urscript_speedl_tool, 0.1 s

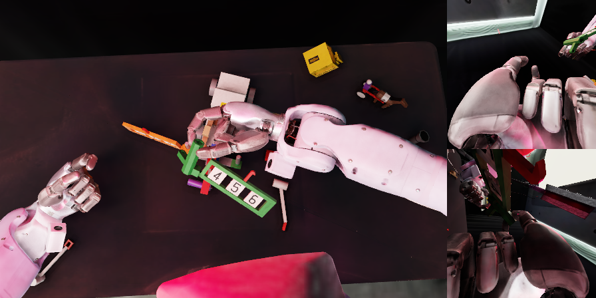R -46 668 144, -84 -3 -54, 49 -47 -73, 18, tips -49 -75 197, -46 -101 197, -28 -75 101, -8 -76 93, 11 -84 84. L -260 714 108, 61 -79 10, 58 53 62, 18, tips -46 82 193, -44 107 192, -28 79 97, -7 80 91, 12 87 82. Camera 946, 0 98 20, 100 0 0

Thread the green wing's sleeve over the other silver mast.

speedl(in_tool([0.019, 0.023, -0.056, 0.15, 0.55, -0.34]), a=5) # right
rq_move(255) # right
set_thumb([0.000, 0.000, 0.000]) # right
set_index([0.000, 0.000, 0.000]) # right
set_middle([0.000, 0.000, 0.000]) # right
set_ring([0.000, 0.000, 0.000]) # right
set_little([0.000, 0.000, 0.000]) # right
speedl(in_tool([0.000, 0.000, 0.000, 0.00, 0.00, 0.00]), a=5) # left
rq_move(201) # left
set_thumb([0.000, 0.000, 0.000]) # left
set_index([0.000, 0.000, 0.000]) # left
set_middle([0.000, 0.000, 0.000]) # left
set_ring([0.000, 0.000, 0.000]) # left
set_little([0.000, 0.000, 0.000]) # left
